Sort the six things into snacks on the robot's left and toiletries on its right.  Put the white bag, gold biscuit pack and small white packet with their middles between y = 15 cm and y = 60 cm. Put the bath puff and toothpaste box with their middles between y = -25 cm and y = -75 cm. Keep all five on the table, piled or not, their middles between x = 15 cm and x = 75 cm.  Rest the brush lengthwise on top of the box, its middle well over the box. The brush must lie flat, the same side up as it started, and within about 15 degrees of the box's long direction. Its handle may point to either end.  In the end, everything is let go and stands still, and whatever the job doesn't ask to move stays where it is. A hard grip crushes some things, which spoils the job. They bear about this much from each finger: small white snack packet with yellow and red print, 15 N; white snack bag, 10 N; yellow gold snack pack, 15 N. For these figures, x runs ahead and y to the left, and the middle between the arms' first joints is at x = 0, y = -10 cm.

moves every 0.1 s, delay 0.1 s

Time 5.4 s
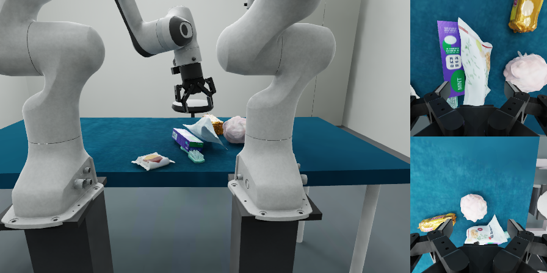C518 R543510492499600501504501400085e541426373 L494553488520598498589483542085e426421417

L504536495
L505532495
L504527496
L503524497
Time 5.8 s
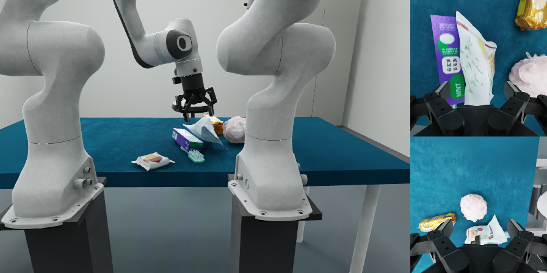C518 R543510492499600501504501400085e541426373 L495562488520598498589483542085e425423426

L503521498
L502515498
L501509499
L501505500
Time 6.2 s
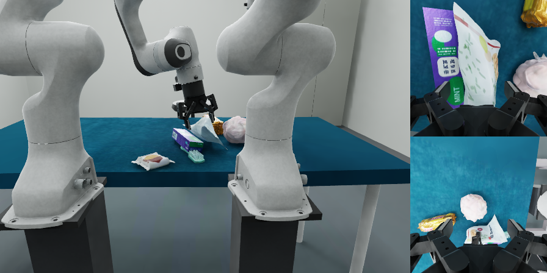C518 R543510492499600501504501400085e541426373 L496567487520598497589483542085e425426432

L500502501
hold
hold
L500502500501500500476
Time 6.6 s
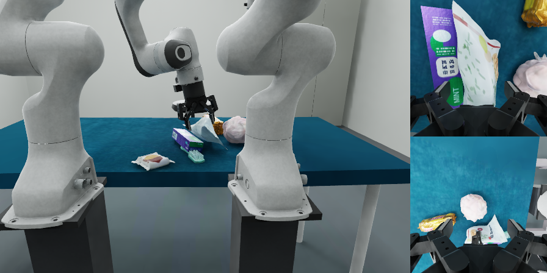C518 R543510492499600501504501400085e541426373 L496567487520598497589483542085e425426433

L500501499501500500476
L500501499501500500480
L499501499500500500490
L498501499
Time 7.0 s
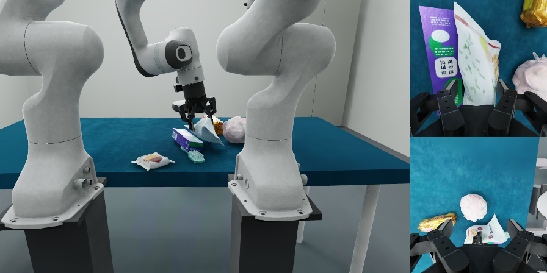C518 R543510492499600501504501400085e541426373 L497568487520598498589482542061e426426433

L498501499
L498501499
L498501499
L498501499
L498501499
L498500499
L498500499
L498493499
L498486499
L498474499
L498464499
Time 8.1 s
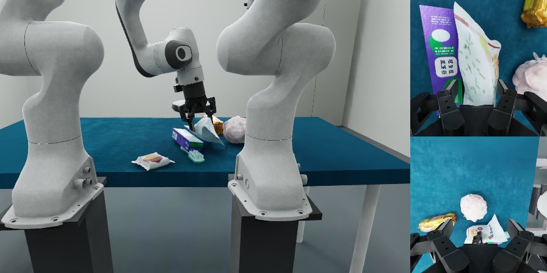C518 R543510492499600501504501400085e541426373 L497567487521598498588482543061e426426432

L497455499
L497451500501502502500
L497460500502502502500
L498471500501503502500
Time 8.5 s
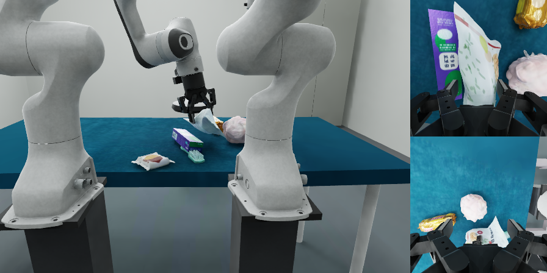C518 R543510492499600501504501400085e541426373 L497559487521598498588482544061e426423424

L498482498
L499489498
L500492498
L501492498
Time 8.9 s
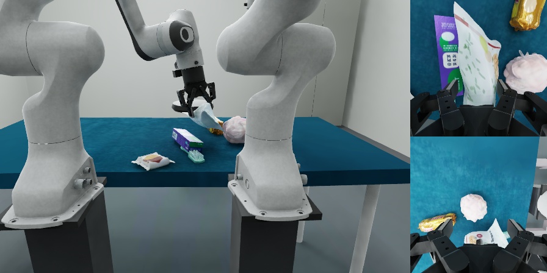C518 R543510492499600501504501400085e541426373 L496555487520598499588483543061e427421418

L501492499
L502493500
L501495501
L501498500
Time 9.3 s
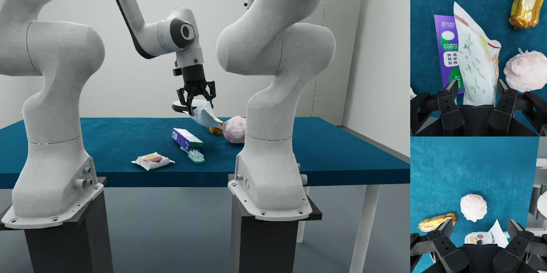C518 R543510492499600501504501400085e541426373 L496553487520598498589483542061e427421416

hold
hold
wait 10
L493493501501499499500
L487484502
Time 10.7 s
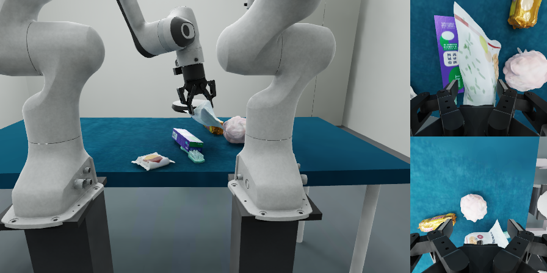C518 R543510492499600501504501400085e541426373 L496553487520598498589483542061e427421415

R493506500501493500477 L472484504503500497500
R486513499501487500477 L459485506505500498500
R478520498502479500480 L449489506506500498500
R472525498502474501490 L444492505506500498500
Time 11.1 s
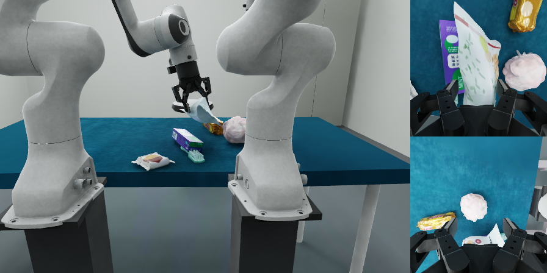C518 R541512492499600502509502400067e541426373 L491550488525597498588479543061e427420411

R469527497502471501500 L445493504506500498500
R469527497502469501500 L447493503506500498500
R469527497502469502500 L449492502506500497500
R470527498502469502500 L451492501506500497500
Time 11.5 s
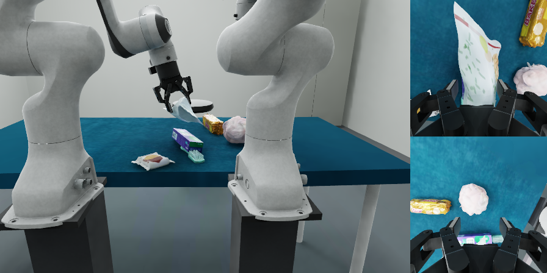C518 R533520491499600504534504406062e544426373 L475550490528596502586474543061e426419404

R470527499502469503500 L452492501506501496500
R470527499502469503500 L453492500506501496500
R470528500501469503500 L454492500506501496500
R470528500501469503500 L455492501505501496500
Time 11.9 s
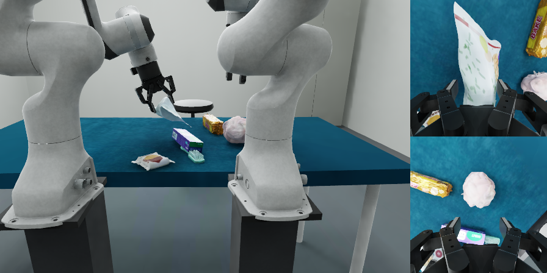C518 R525527490496600506559507420062e548425376 L460550492532595507585468542061e424419399

R469529500500469503500 L456492501505500496500
R469529500500469503500 L455492502505500496500
R469529500500469504500 L454493502505500495500
R469529500500469504500 L454493502505500495500
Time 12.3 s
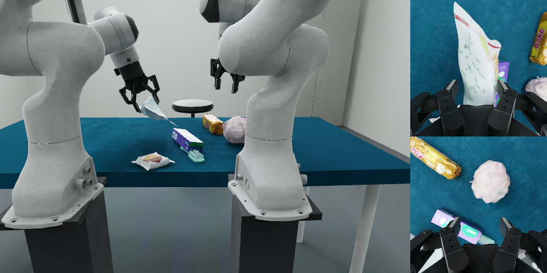C518 R516535490493600507580509440062e550423382 L447550493535593511583464541061e422419397

R469529500500469504500 L454493502505500495500
R469529500499470504500 L454493502505501495500
R469530500499470503500 L455493501505501495500
R469530501499470503500 L455493500505500495500
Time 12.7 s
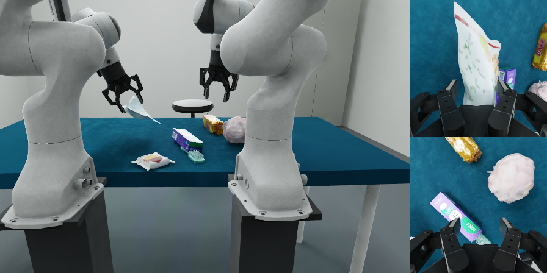C518 R508543489489599505593512466062e551421391 L432550494539591515582458540061e419418397

R469531501499469503500 L455493497505500495500
R470531502499469503500 L455494494505500494500
R470531503499469503500 L456494491505501494500
R470530505499470502500 L456495488505501495500
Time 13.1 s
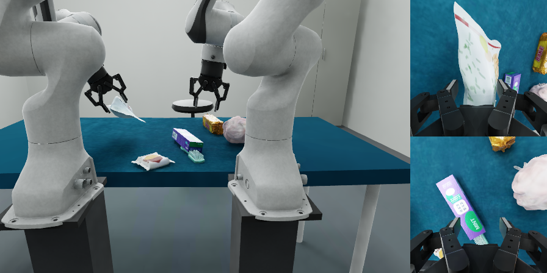C518 R499551487485599502599516493062e549419402 L418549494544588519579452539061e417418397

R470530506499470502500 L457495484504501496500
R470530508499470501500 L458496481504501496500
R472530508499471501500 L459496477503501496500
R474529509499472500500 L460496474503501497500
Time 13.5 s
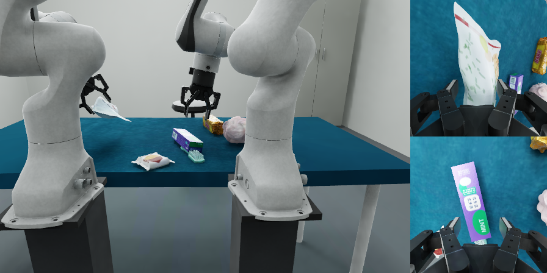C518 R490559485481598496596519521062e543418413 L405549490548585523576447538061e414418397

R482521510500480500500 L461495470503501497500
R489514511500487499500 L463495468503502497500
R495508511500493499500 L465495466504502497500
R497503510500495500500 L466495466504501497500
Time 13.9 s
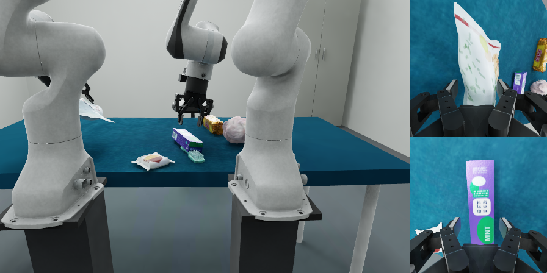C518 R486564485482598493591519537062e535419420 L393549483551582526574443536061e413418395

R497502508500496500500 L467495465503501497500
R497501506500497500500 L467495465503501497500
R497502505 L468499466503501497500
R497502503 L468503468504501496500
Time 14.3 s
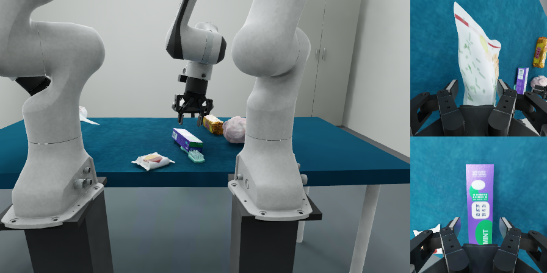C518 R485564487482598493590519539062e533419421 L383549473554579529571439535061e411418394

R498502501 L474516474503502497500
L479529480
L487541488499503499500
R501499498 L491549495498503500500
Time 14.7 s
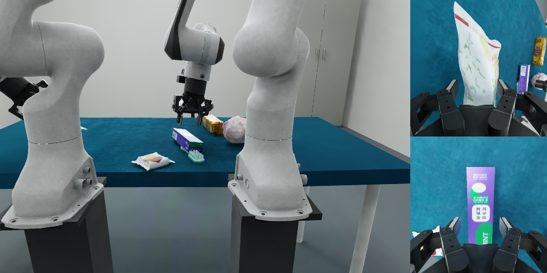C518 R485565488483598493590518540062e532420422 L376553465556576533569435532061e408419396

R501498498 L493549499498502501500
R500498499 L494548501497502501500
R500498499 L494541502497502501500
R500498499 L493535503498502502500
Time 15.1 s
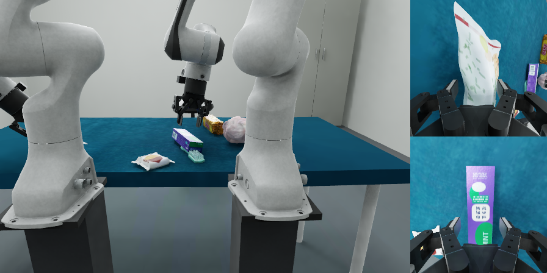C518 R485565488483598492590519540062e531420423 L376565464557576532568435532061e399420408

R500498499 L493528503498502502500
R500498499 L494524503
R500498499 L495517503
R500498499 L495511503
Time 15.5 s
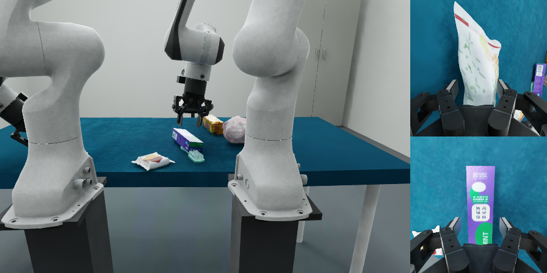C518 R485565488483598492590519540062e531420423 L375572464557576531568435532061e394422416

L495507503499501502519
L496505504499501502519
L496504503499501502515
L497504503499501502506
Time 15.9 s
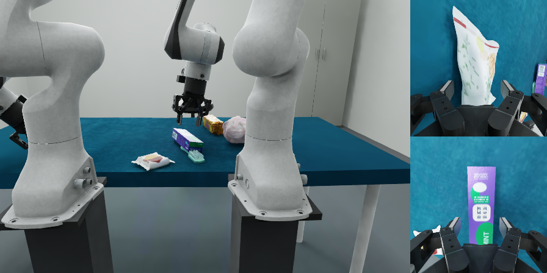C518 R485565488483598492590519540062e532420422 L375573464558576531568435532077e393423418

R502501499 L497504502
R502501499 L498504501
R502501499 L499503500
R502501499
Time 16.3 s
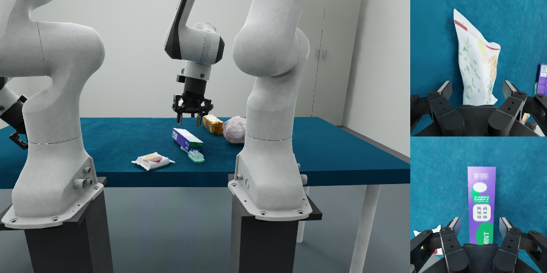C518 R485565488483598492590519540062e532420422 L374574465557577530570436532080e393423419

hold
hold
hold
hold
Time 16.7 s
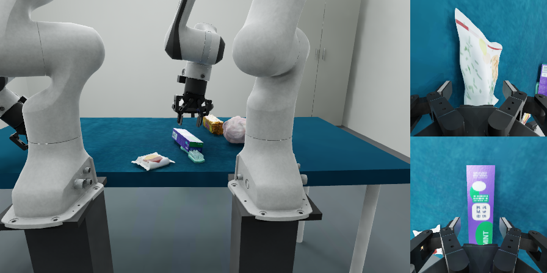C518 R485565487483598492590519540062e532420422 L374575465557577530570436532080e393423420

hold
L496493498
L492487496
L488480493
L486473491
L486468491
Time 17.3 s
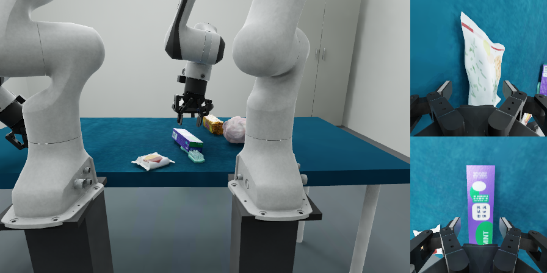C518 R485565487483598492590519540062e532420422 L371574464555578530571437532080e393423419

L488467491
L490470491
L495475492
L497478492
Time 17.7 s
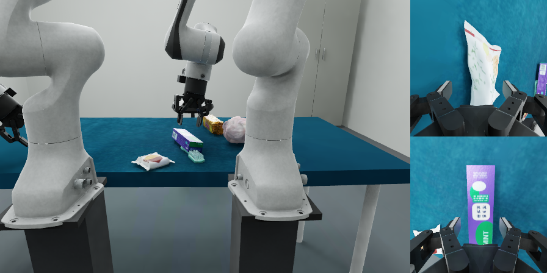C518 R485565487483598492590519540062e532420422 L366567462555578530572437531080e395421413

L499481493499499498500
L498482493498499498500
L498482492498499497500
L498482492498499497500
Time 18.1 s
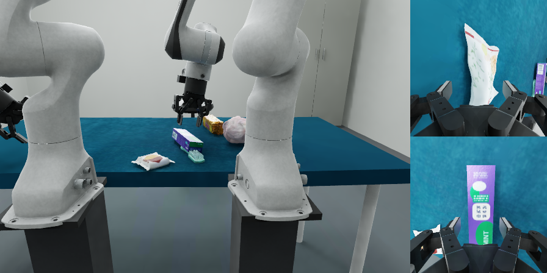C518 R485565487483598492590519540062e532420422 L365564461555578531572437531080e396421410

L497482492498499497500
L499485492498499498500
L501487493498499498500
L503489494498499498500
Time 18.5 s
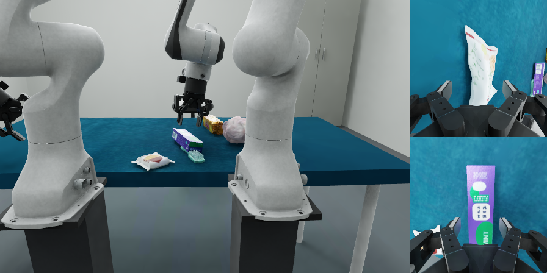C518 R485565487483598492590519540062e532420422 L363562460555578531572437531080e396420408

L504490494498499497500
L504491494498499497500
L503492495
L501494497
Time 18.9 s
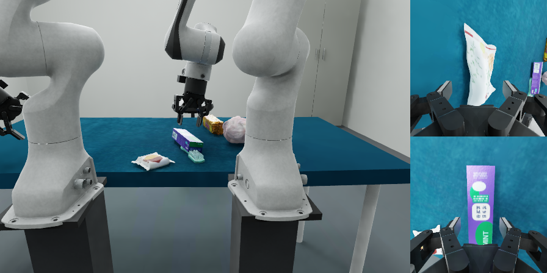C518 R485565487483598492590519540062e532420422 L363561460556577530570436532080e397420407

L502497499
L502499500
L503501500
L503502500
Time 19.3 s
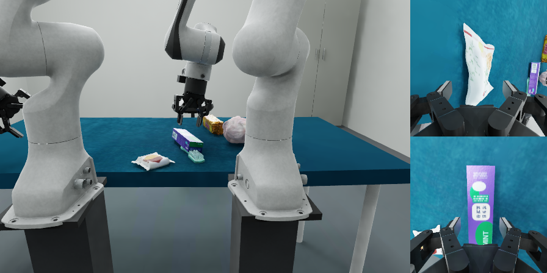C518 R485565487483598492590519540062e532420422 L363559459556577531570436532080e398420405

L502502500
hold
hold
L498501500
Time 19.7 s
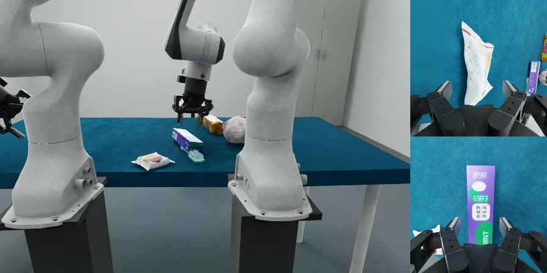C518 R485565487483598492590519540062e532420422 L364559459557577530569436532080e398420405

L498501500
L498501500
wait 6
R498510500
R496520500500499500500
R494530499
R493537499
R493536500500497499500
R493532503500497499500
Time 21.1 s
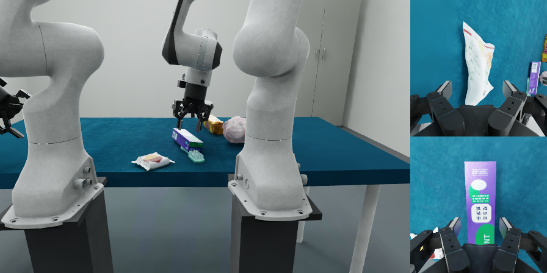C518 R485570486482598492590520538062e527421425 L364559459556577530570436533080e398420405

R492527506501497499500
R491523507
R492517507
R493512507
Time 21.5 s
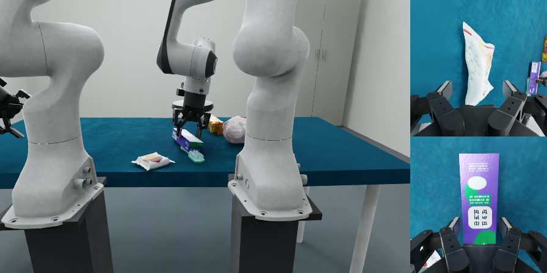C518 R484577485483598492590519539062e519423429 L364559459556577530570436533080e398420405

R494508507500498501460
R495506507500498501460
R495505506500498501460
R495505505500498501460
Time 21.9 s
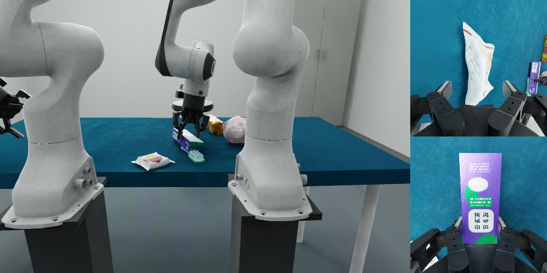C518 R483578485483598492590518539046e517424430 L364559459556577530570436533080e398420405

R496506504500498501460
R497506504500498500460
R497506503499499500460
R497506502
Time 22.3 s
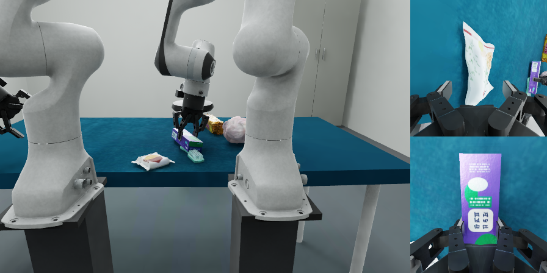C518 R483578486482598493590519540043e517424430 L364559459556577530570436533080e398420405

R497506502
R498506502
R498506501
R498498501
R498491501
R498480501
R498469500
R497458499
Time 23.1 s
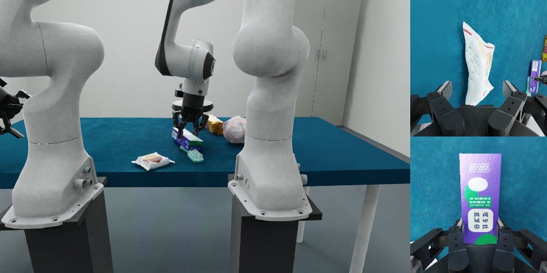C518 R483577487484598493589517542043e518424430 L364560459556577530570436532080e398420406

R496452496
R497461492499501503490
R499474489499501503490
R502485488
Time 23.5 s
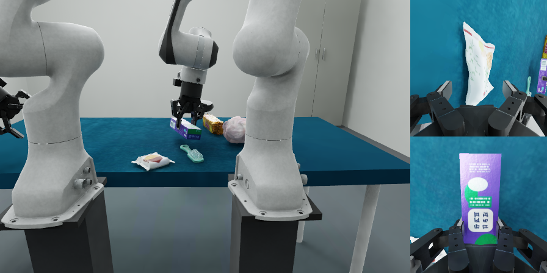C518 R481567489483598493589518542043e526421425 L364560459556577530570436532080e398420406

R504493489
R505495491
R504495493
R503494494
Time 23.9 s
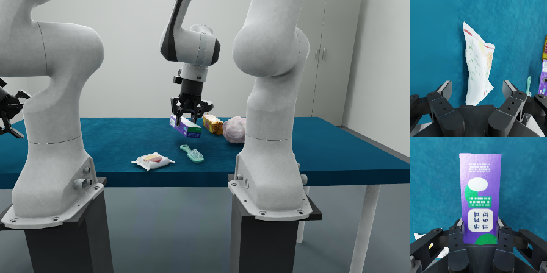C518 R482566488483598493589519542043e529420423 L364560459556577530570436532080e398420406

R501495496
R499496497
R499498499
hold
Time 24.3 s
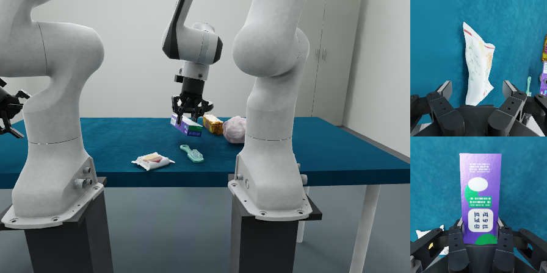C518 R482564487482598492589520541043e532420422 L364560459556577530570436532080e398420406

hold
R500502501
R500502501
R500502501
R500502501
R500502501
R500502501
R500502501
R500502501
R499502501
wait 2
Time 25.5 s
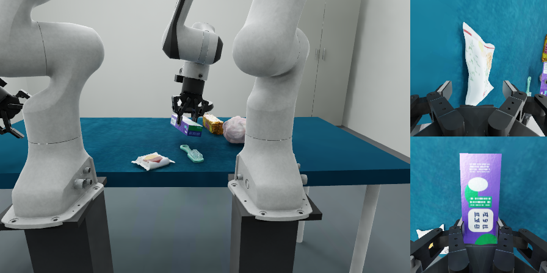C518 R483565486482598492589520541043e532420422 L364560459556577530570436532080e398420406

R499500502
R499499502
R499499503
R505491509501500499490
R512483515
R519475520501501498490
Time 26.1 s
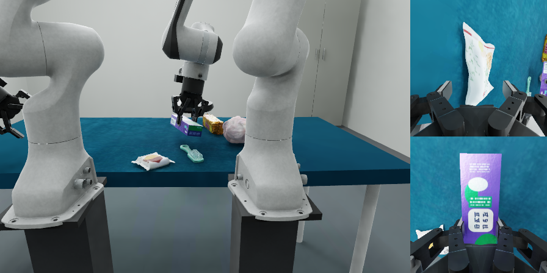C518 R483564487483598492589519542043e532420422 L364560459556577530570436532080e398420406

R524468523
R528465524500501499490
R530464525
R531467525500501499490
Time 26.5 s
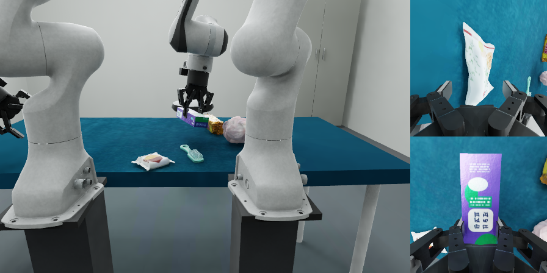C518 R489558495486599494589516542043e536419421 L364560459556577530570436532080e398420406

R531470525
R531475526500501498490 L505491504500500501490
R532478526501500497490 L509481508499500501490
R533482528501499497490 L519481517499501503494
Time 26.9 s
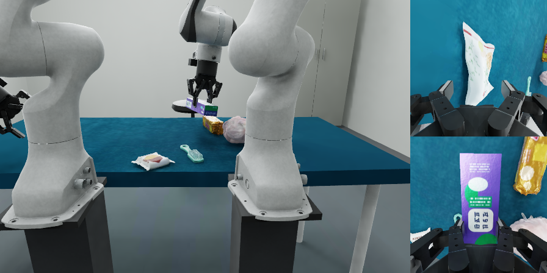C518 R497550505487599495591514540043e540419419 L364559459556577530570436532073e398420405

R534484528501499497490 L528482524498500504500
R535488530500498497490 L536487528497500505500
R537492532500498497490 L540492529497500505500
R537496533500498496490 L540494529497499505500
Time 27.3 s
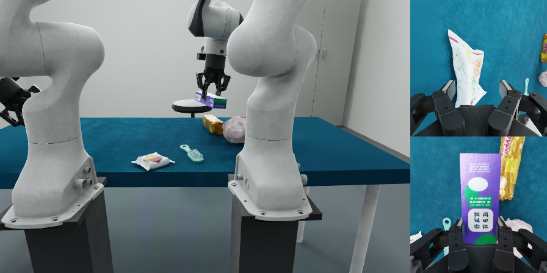C518 R506545513489599497591511539043e540419420 L370556467555579528572438531070e402419403

R537499534500498496490 L539496528497498505500
R537501534500497495490 L537496527497498506500
R536502534499497496490 L536495527497498506500
R536502534499497496490 L536495527498498506500
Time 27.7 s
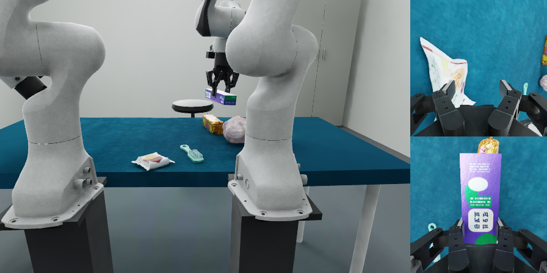C518 R516544524493600499592507539043e538420425 L381556477552582525575442531070e406418403

R535502535499498496490 L536495527498498505500
R534502535499498497490 L536495525498498505500
R533503535499498498490 L536495524497498505500
R531509534500498498490 L536496524497498506500
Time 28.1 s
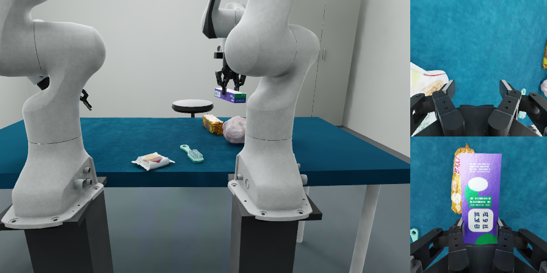C518 R526545534498600501592501540043e534422431 L392556486549584523578446531070e408418404

R530515533500499498490 L536496525498498506500
R525526527 L537496525498498506500
R520536524 L537496525498498505500
R513544517 L537497525497498506500
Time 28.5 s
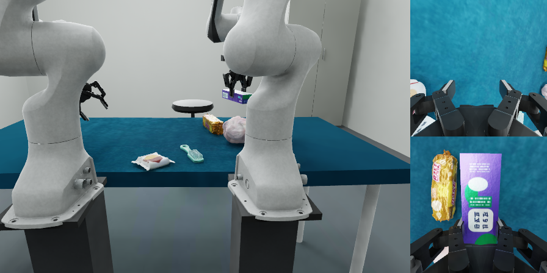C518 R535548542501600501592499539043e529425440 L403556493545587520581451531070e411418406

R506549512 L537498525497498506500
R502551508 L538499525497498506500
R499551506 L539500524497499506500
R499546505 L539501523497499506500
